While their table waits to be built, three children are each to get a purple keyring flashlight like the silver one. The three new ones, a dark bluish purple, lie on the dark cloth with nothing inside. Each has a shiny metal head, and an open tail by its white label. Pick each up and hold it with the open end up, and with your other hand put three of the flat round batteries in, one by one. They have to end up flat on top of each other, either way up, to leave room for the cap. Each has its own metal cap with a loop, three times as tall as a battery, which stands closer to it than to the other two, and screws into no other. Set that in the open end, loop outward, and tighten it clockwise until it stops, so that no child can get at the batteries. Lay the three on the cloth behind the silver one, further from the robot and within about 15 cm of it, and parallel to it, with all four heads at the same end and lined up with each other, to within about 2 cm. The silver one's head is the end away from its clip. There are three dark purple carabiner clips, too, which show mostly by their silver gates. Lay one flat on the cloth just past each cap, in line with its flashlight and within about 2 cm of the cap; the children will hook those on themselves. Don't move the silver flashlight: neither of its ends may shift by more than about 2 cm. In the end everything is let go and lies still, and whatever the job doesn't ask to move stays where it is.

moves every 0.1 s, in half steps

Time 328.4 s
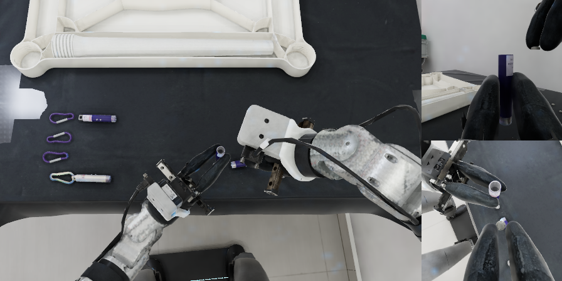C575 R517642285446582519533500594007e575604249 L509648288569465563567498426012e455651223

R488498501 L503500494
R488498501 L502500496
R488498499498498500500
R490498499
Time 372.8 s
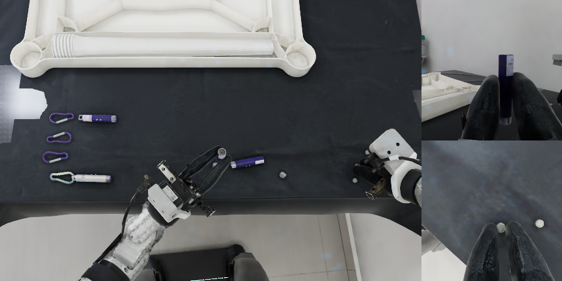C575 R573677289463582543576500565007e583607235 L509648287570465563567498425012e455651223

hold
hold
hold
hold
R490494499500498500500
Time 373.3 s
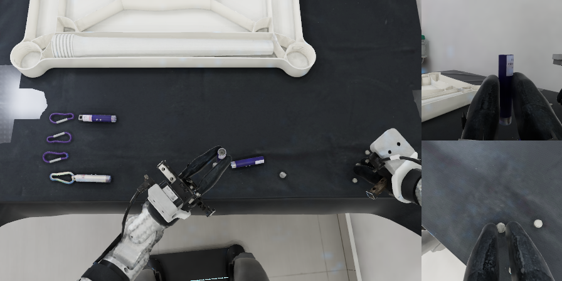C575 R573676289462582543576500565007e583606235 L509648287570465563567498425012e455651223

R480488498500494500500
R470484497500492500500
R468484497500492500500
R468484497498490498500
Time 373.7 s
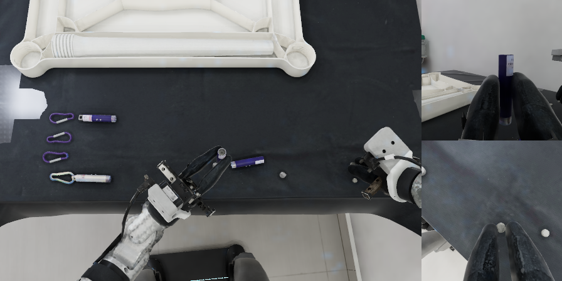C575 R569673288460582542573500568007e583604234 L509648287570465563567498425012e455651223

R468484497498490498500
R468484497498490498500
R474488496500492500500
R474486496500492500500
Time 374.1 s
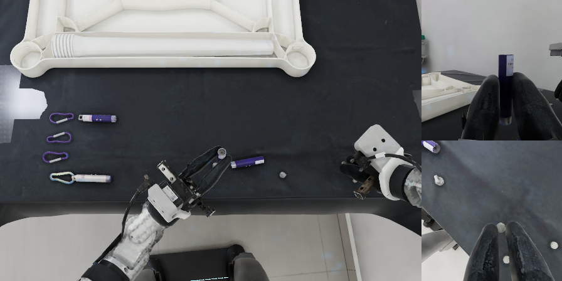C575 R564671288459582540570501571007e583602234 L509648287570465563567498425012e455651223

R472484497500492500500
R470482497500492498500
R466484497500492500500
R468484497500490498500
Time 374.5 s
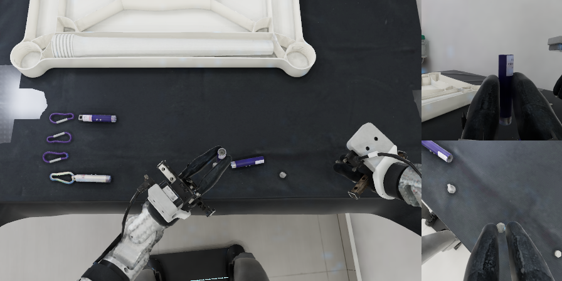C575 R560667288457582539567501574007e583600233 L509648287570465563567498425012e455651223

R466482497500490500500
R468482497500490498500
R474486498500492498500
R474486498500492498500
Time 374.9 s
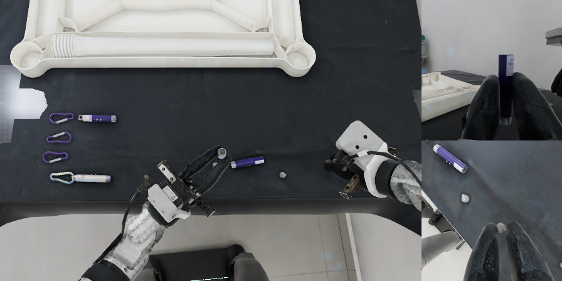C575 R555664288455582536564501577007e582599233 L509648287570465563567498425012e455651223

R474484498500492498500
R470482497500490498500
R468482497500490500500
R468482497500490500500
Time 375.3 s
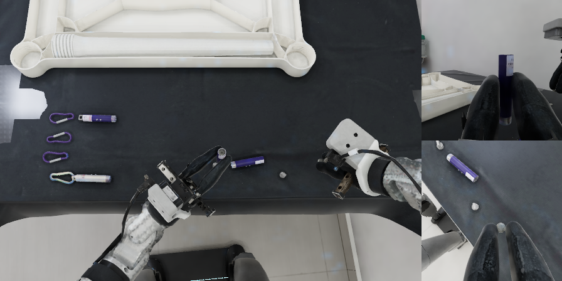C575 R550661287454582534560501580007e582598233 L509648287570465563567498425012e455651223

R468482497500490500500
R468482497500490498500
R474486498500492498500
R472486497500492500500
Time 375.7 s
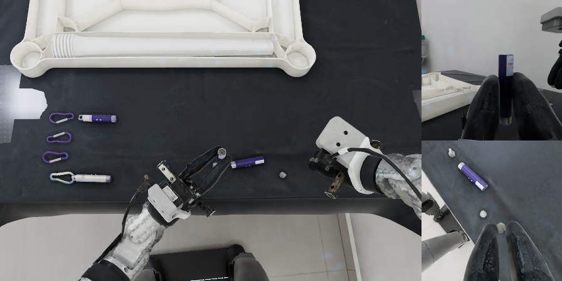C575 R546658287453582532557500582007e582597234 L509648287570465563567498425012e455651223

R470486497500492500500
R464482497500490500500
R464482497500490500500
R464482497500490500500
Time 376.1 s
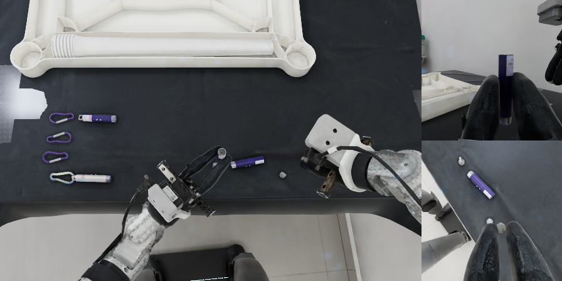C575 R542656287452582530553500585007e582598235 L509648287570465563567498425012e455651223

R464482497500490500500
R464482497500490500500
R470486497500492500500
R472484497500492500500
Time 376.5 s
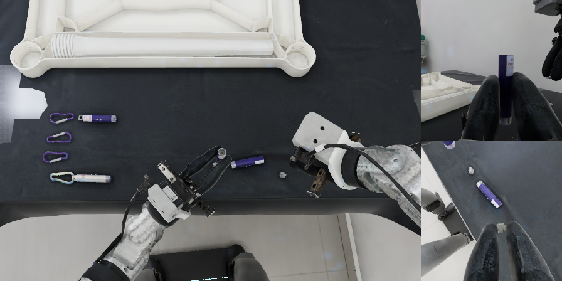C575 R537653286451583528549500587007e581599237 L509648287570465563567498425012e455651223

R470482497500490500500
R466480497500490500500
R464482495500490500500
R466482495500490500500
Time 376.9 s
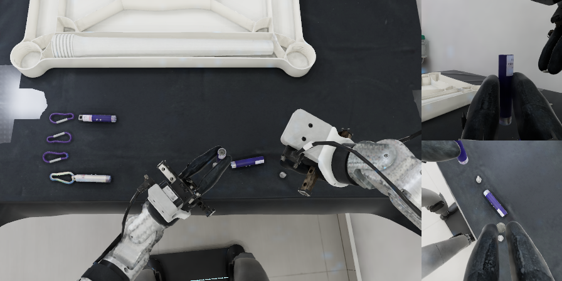C575 R533650286450583526546500589007e581599239 L509648287570465563567498425012e455651223

R466482495500490500500
R466482497502490500500
R472484495500492500500
R472484497502492500500
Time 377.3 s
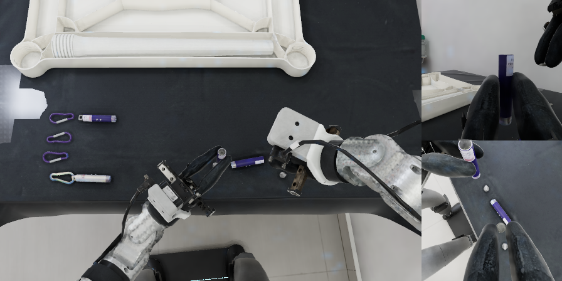C575 R527647286448582523542500591007e580601242 L509648287570465563567498425012e455651223

R470482497500490500500
R466482497502490500500
R466482497500490500500
R466482497500490500500
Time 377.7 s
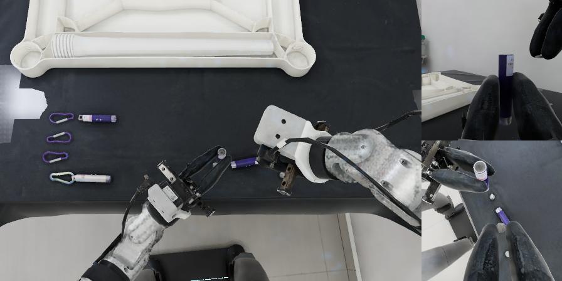C575 R522644285447582521537500593007e578601245 L509648287570465563567498425012e455651223

R466480497502490500500
R468480497502492498500
R476486500502494498500
R478492500
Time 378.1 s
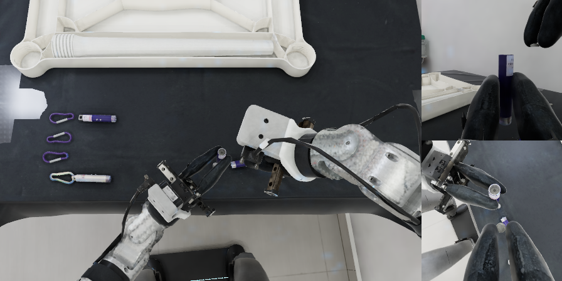C575 R517641284447582518533500595007e575602249 L509648287570465563567498425012e455651223

R482496504
R475494506502496500500
R477494506
R480496504
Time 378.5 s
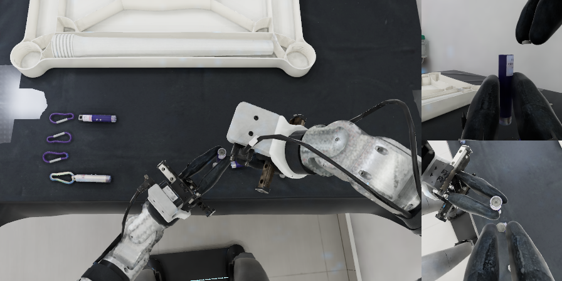C575 R514641285446582518532500595007e573603252 L509648287570465563567498425012e455651223

R482498504
R482498502
R484498502500496500500
R486498503
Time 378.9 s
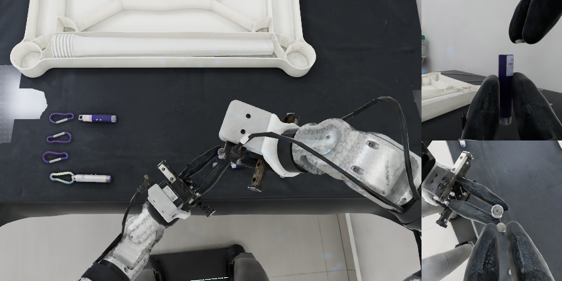C575 R512641285446582517531501595007e572603254 L509648287570465563567498425012e455651223

R486498503
R488498503
R490498501
R492500503
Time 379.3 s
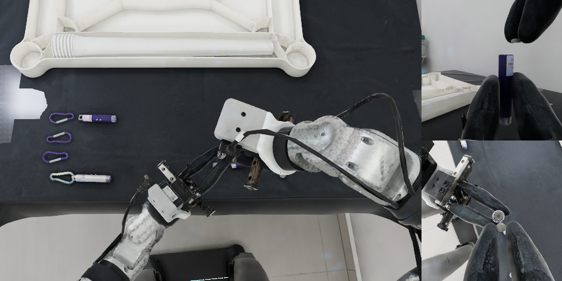C575 R511641286446582517531501595007e571603255 L509648287570465563567498425012e455651223

R492502503
R490502501
R490502503
R490502503
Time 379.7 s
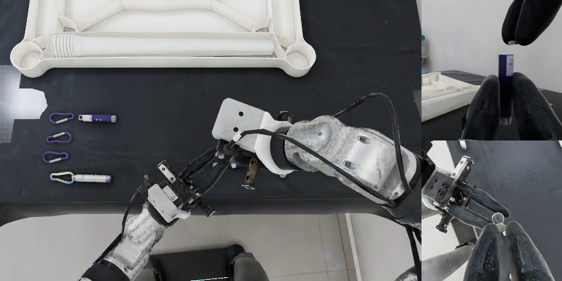C575 R510641286446582517531501595007e570604255 L509648287570465563567498425012e455651223

R490504501
R492502501
R492502501
R490504501
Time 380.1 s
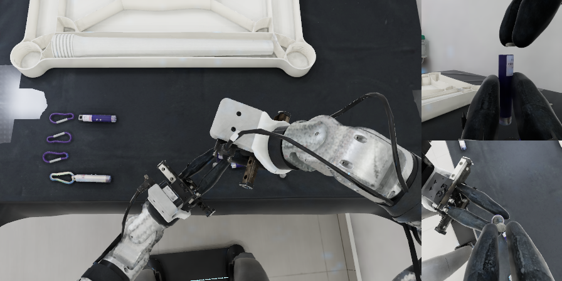C575 R509642286446582517531501595007e570604256 L509648287570465563567498425012e455651223

R490506501
R490506501
R492504501
R492502501
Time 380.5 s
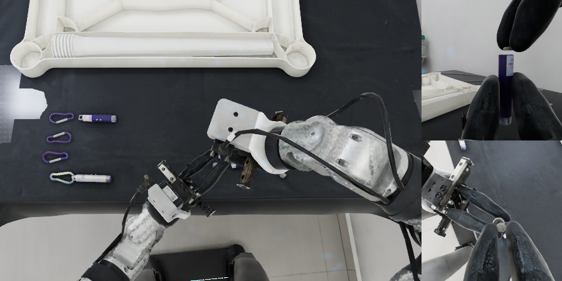C575 R509642286446582517531501595007e569605256 L509648287570465563567498425012e455651223

R492502501
R492500499
R494500499
hold
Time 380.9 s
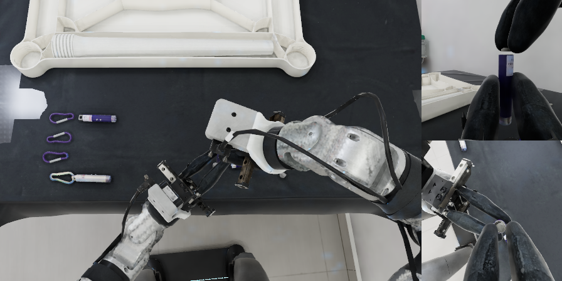C575 R508643286446582517531501595007e569605257 L509648287570465563567498425012e455651223

hold
hold
R498500500502498500507
R498500500500500500506
hold
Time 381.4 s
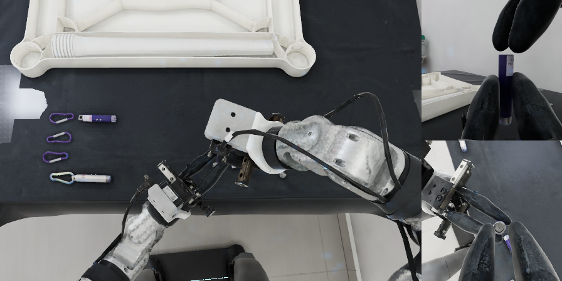C575 R508643286445582517530501595012e569605257 L509648287570465563567498425012e455651223

hold
hold
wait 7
R510494497
R521490494
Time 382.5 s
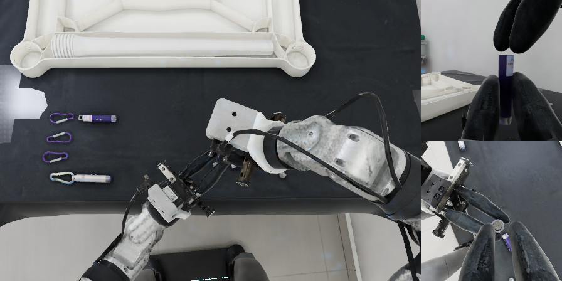C575 R509642287447583517531500595012e569605256 L509648287570465563567498425012e455651223

R529488491
R527486489
R521490492
R513504495 L488500501498500504490
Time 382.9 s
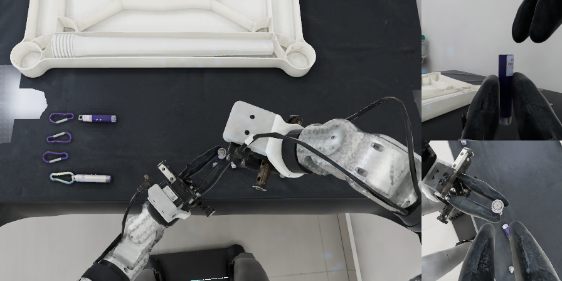C575 R514640285446583517531501595012e573603253 L509648287570465563566499425012e454651223

R506520499 L476500500495500508490
R506526499 L468498499493500507490
R506528501502502500500 L466498501491498505490
R508530499 L466496503491498505490
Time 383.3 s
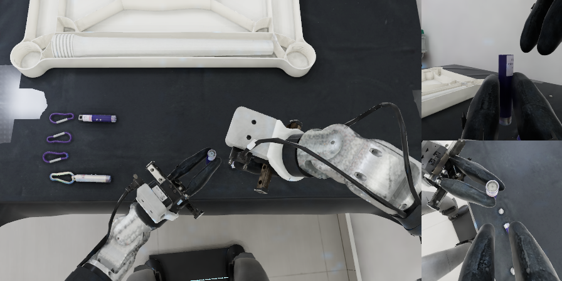C575 R514644284445582517531501595012e574604251 L505648286572471563566500425012e449649221

R506530501 L464498503491498507490
R506526501 L468496503493498505490
R502530500500502500500 L470496503494498503490
R500534500 L470496503494498503490
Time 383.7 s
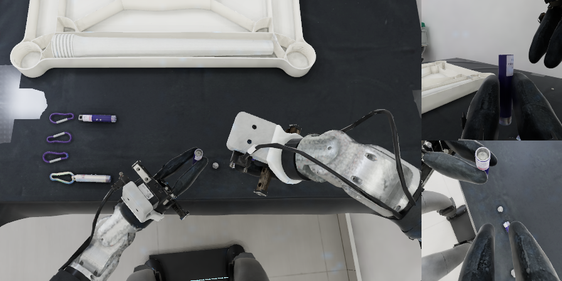C575 R515649284446582518532501595012e574606251 L500648286573477564566499425012e443647220

R498536502500504500500 L468498503493498505490
R496536502 L468498503493498505490
R496538502 L468498503493498505490
R496538502 L468498503493498505490
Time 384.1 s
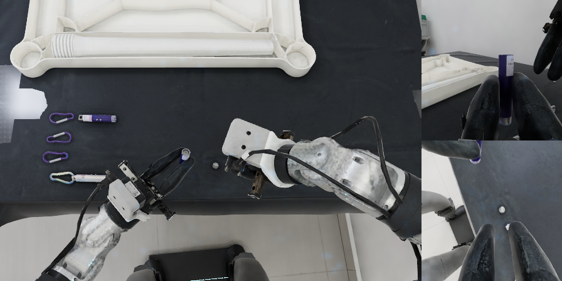C575 R513655284446582518533501595012e574609251 L495648286574482565566499425012e439644219

R498538502500502500500 L468496503493498505490
R500536504 L468496503493498505490
R500526502 L476496504496498504490
R500524502 L486496503
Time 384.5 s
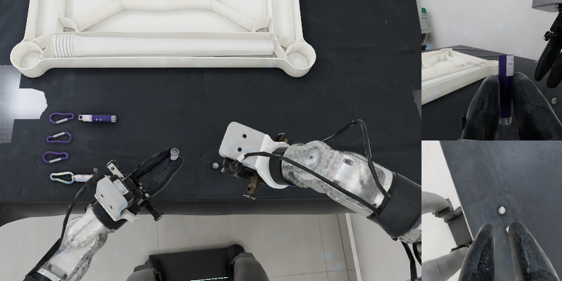C575 R513660285446582519534500594012e573612252 L491648286574487566566499425012e436642218

R500526500500502498500 L492496503
R498528500 L492498503
R498526500498502500500 L492498503
R500524500 L492498503
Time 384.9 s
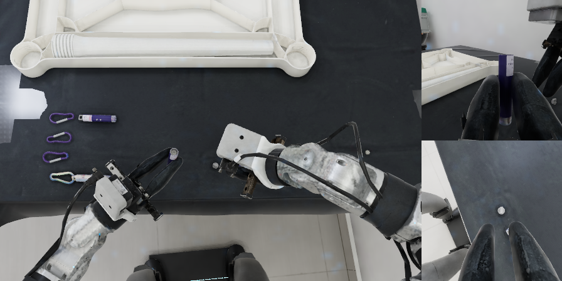C575 R512663286446582520535500594012e573614252 L490648286574487566567499425012e436642218

R500522500 L494498503
R500520498500502500500 L496498502
R500520498
R500518498
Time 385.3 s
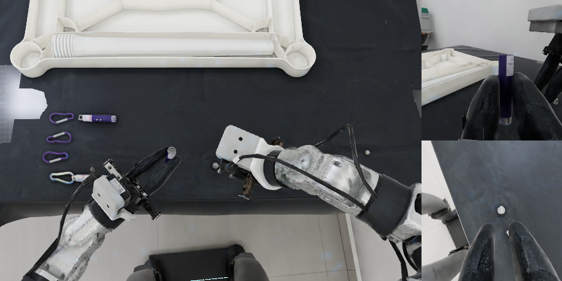C575 R512666286446582520536500593012e572616252 L490648287573487567567499426012e435642217

R500516498
R500516498
R500516496
R500514496
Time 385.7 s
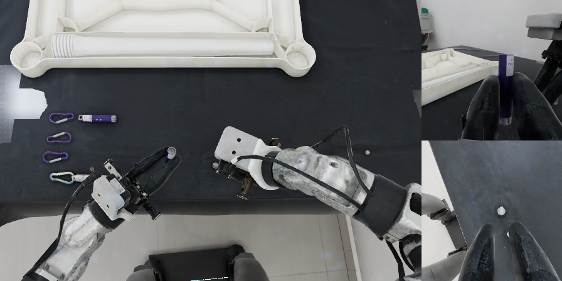C575 R512668286446582520536500593012e572617252 L490648287574487567567499426012e435642217

R502514496
R500512498
R500512496
R500510496498502498500
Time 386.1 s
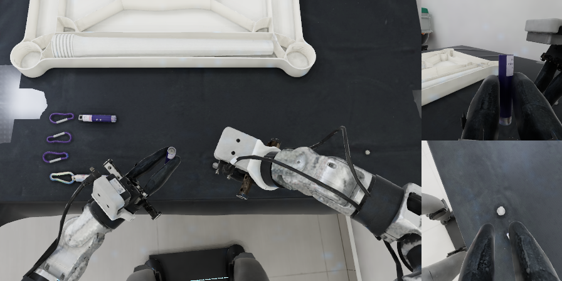C575 R512669286446582521536500593012e571618252 L490648287574487567567499426012e435642217

R502510496
R501512494
R502510496
R501512494
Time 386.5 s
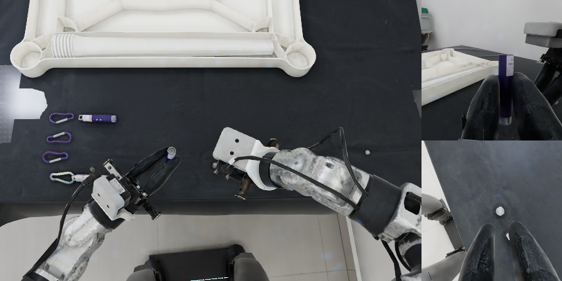C575 R512670286447582521537500593012e571618252 L490648287574487567567499426012e435642217

R501512494
R501512494
R500510496
R500510496
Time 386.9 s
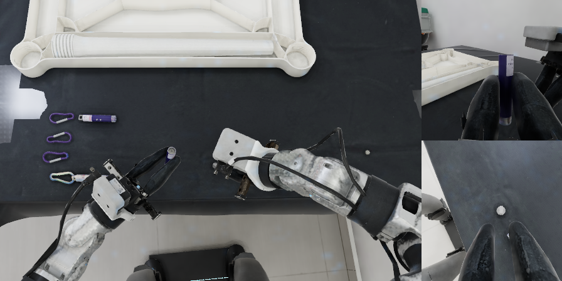C575 R511671286447582521537500593012e571619252 L490648287574487567567499426012e435642217

R500508496
R502508496
R503506494
R501506494
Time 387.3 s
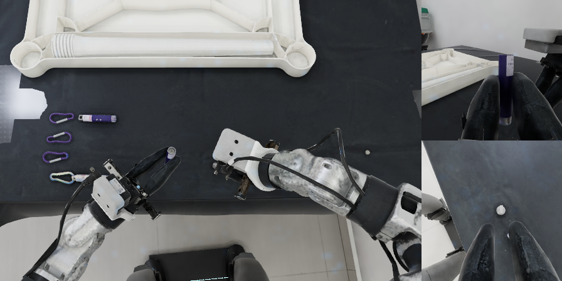C575 R512672286447582521537500593012e571619252 L490648287574487567567499426012e435642217

R500504496
hold
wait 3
R496506502500498502500
R494512503
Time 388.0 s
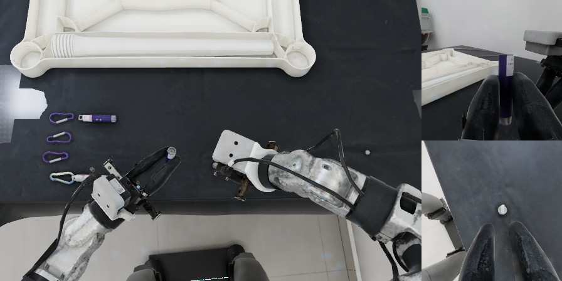C575 R511673286447582520536500593012e571619252 L490648287574487567567499426012e435642217

R491516507500496500500
R493514507
R493512507500496498500
R493508509
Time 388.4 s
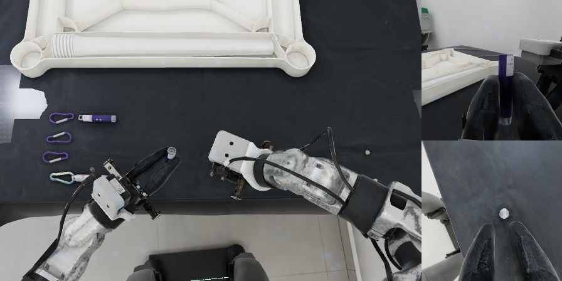C575 R510675286447583519534501594012e569621253 L490648287574487567567499426012e435642217

R493508509502496500500
R495508510
R495506510502496500500
R495504508
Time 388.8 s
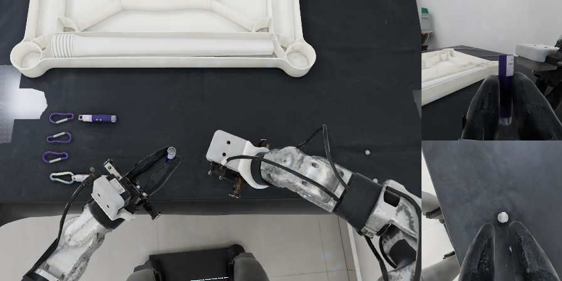C575 R509677287446582518533501595012e568622254 L490648287574487567567499426012e435642217

R495502508
R495502508
R495502506
R495502506
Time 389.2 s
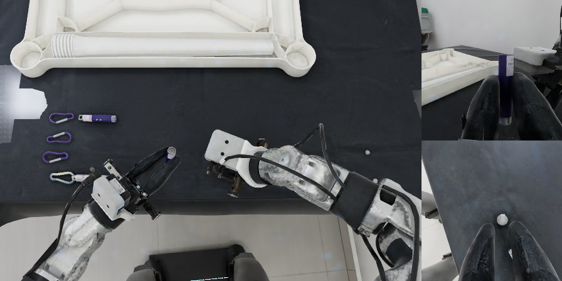C575 R508678288446582518532501595012e567623254 L490648287574487567567499426012e435642217

R495502506500498500500
R495502506
R497502506
R495502506
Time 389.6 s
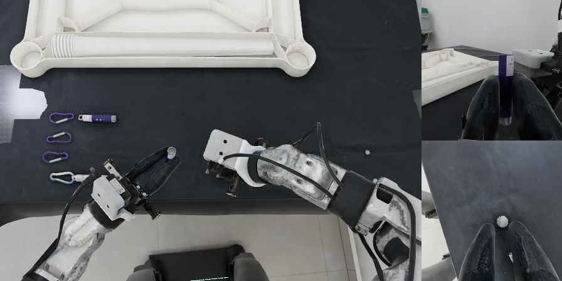C575 R508679288446583517532501595012e566623255 L490648287574487566567499426012e435642217

R495502506
R496502504
R497502506502498502500
R495502506
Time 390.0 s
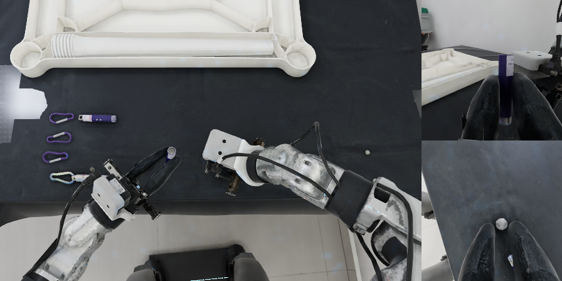C575 R508680289446582517531501595012e566624255 L490648287574487567567499426012e435642217

R496502504
hold
hold
hold
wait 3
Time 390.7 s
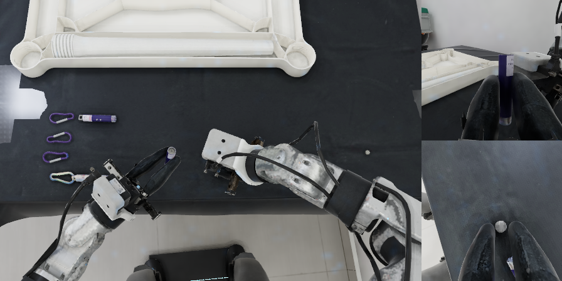C575 R507680289445582517531500595012e566624255 L490648287574487566567499426012e435642217

R500500500500500500487
R500500500500500500487
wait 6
R500494500
R500488500
